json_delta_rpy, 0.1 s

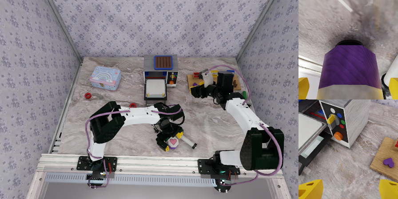R 372 -208 174, 67 48 -57, 54 -84 -8, 60. L 105 -80 48, -35 -35 -87, 71 -70 0, 83. Camera -167 13 906, 53 4 -85, 3 -100 -2

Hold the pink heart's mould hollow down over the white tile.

{"right": {"grip": 0.65}, "left": {"position": {"x": -0.1, "y": 0.0, "z": 0.3}}}
